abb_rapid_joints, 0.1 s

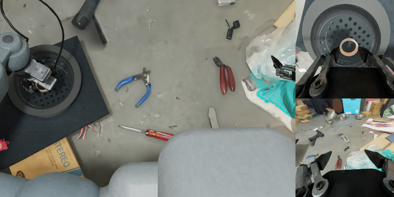R joints -105 42 55 126 49 -34 -5, 419 -332 365, 78 22 -59, 26 -97 -1, 101. L joints 23 -20 35 -88 21 -11 66, 394 428 187, 1 0 -100, -87 50 -1, 55. Camera 51 86 1373, 23 -1 -97, -3 -100 0
T_ROB_R: MoveAbsJ [-105.0,42.5,55.3,126.0,48.7,-33.6,-5.0], vmax, fine, tool0;
T_ROB_R: g_MoveTo 101.4;
T_ROB_L: MoveAbsJ [22.9,-20.1,34.6,-88.3,20.9,-10.5,66.4], vmax, fine, tool0;
T_ROB_L: g_MoveTo 55.0;

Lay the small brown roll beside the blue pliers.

T_ROB_L: MoveAbsJ [22.8,-19.7,34.4,-88.8,20.7,-10.5,66.8], vmax, fine, tool0;
T_ROB_L: g_MoveTo 13.6;
